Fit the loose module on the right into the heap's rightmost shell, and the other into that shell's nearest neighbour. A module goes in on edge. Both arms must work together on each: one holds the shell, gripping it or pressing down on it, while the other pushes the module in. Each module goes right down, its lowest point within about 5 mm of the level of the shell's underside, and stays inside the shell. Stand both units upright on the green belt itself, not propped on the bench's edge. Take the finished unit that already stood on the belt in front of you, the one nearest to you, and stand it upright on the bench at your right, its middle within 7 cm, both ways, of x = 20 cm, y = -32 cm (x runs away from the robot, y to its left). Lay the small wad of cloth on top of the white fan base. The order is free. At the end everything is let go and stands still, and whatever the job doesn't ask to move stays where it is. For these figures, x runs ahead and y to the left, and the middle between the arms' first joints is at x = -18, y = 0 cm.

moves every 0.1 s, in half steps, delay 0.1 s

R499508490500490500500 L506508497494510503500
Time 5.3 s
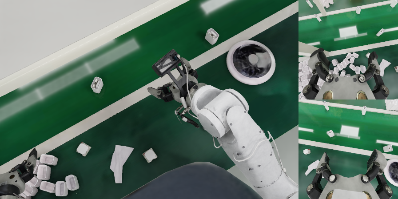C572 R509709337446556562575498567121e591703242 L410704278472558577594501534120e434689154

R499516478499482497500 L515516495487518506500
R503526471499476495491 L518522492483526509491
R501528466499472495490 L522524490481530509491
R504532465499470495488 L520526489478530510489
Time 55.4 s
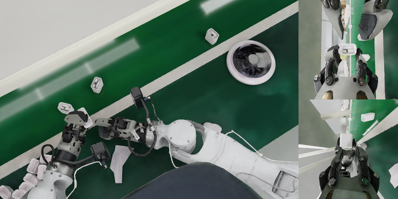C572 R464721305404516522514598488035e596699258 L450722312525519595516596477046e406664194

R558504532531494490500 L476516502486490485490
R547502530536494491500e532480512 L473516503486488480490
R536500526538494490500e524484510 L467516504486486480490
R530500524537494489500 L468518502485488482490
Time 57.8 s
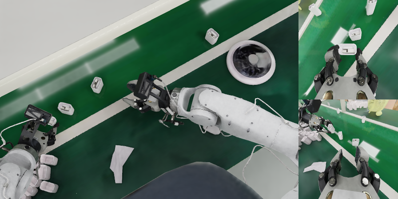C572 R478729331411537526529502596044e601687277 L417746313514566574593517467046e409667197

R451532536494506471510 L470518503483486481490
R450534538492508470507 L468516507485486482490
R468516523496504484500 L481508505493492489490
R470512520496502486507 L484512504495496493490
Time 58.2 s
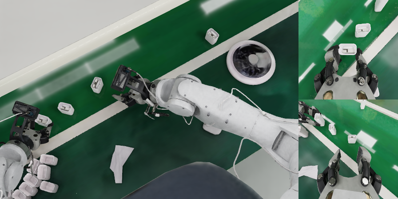C572 R471735337420553527533501594053e589688282 L413750313517570569596504473046e411668200

R473526522493504480506 L489520503495496493490
R468520523494506483500 L486522504495494493490
R480510514499504490500 L492512502498496496490
R485510510498502492507 L496508502
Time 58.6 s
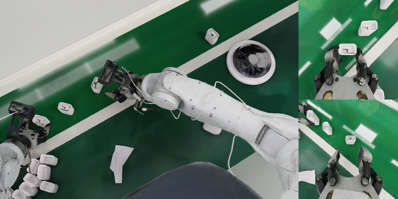C572 R466739340427562528536501593059e581688285 L411753313517572568597500475046e413669203

R487514511497502489507 L499508502
R486510513496502491500 L500510500
R487508511498502492500 L501510498
R489508507500502493500 L501508498
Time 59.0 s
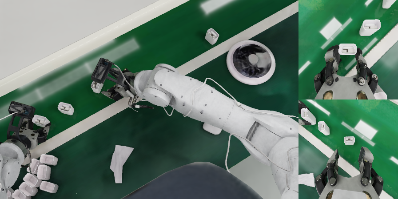C572 R464741342431567528538500593064e576688287 L411755314517571568597500475046e413670203

R490506506499502495500 L501508498
R491508507499502495500 L501508498
R491508507499502495500 L503508499
R493506505 L502506501
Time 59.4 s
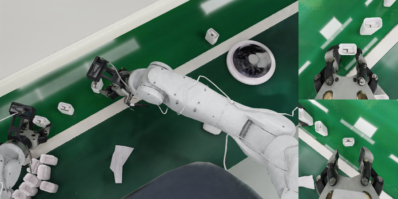C572 R462742343434570528539500592064e572687288 L411756313517571568597500475046e414670204

R498502503
hold
hold
hold
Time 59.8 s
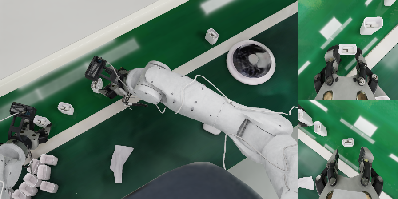C572 R462743344434570528539500592064e571687288 L411756314517571568597500475046e414670204

R494514503499498497500 L501500498500500500517
R485526505 L501500498500500500517
R477532507 L496482486498500499513
R474536508500498500500 L492464474
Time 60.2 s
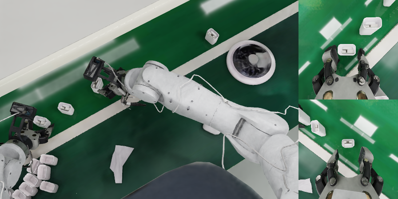C572 R460747345435571527538500592064e567687288 L411755312518572567597500475061e413669202

R480534507 L487446467
R485528505 L490440462
R491516504 L494456471
R491514504 L491460467
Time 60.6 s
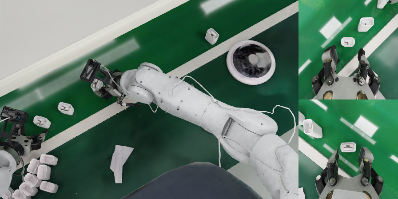C572 R456752346435571526537500593064e561686288 L408745306517572567597500475061e406664192

R488516505 L491456456
R489516503 L486458457
R495508501500498500466 L490458457
R497502501500498500466 L492458454
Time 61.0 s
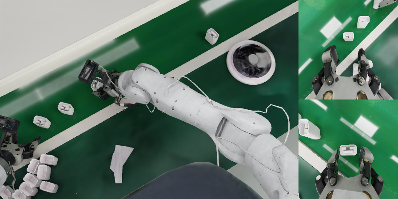C572 R455755347434571526537500593053e558686288 L407738297518572567597499475061e402660183

R500500500500500500477 L485460454
R500500500500500500483 L494478475
R504484498500500500483 L500492493
R506472497500500500483
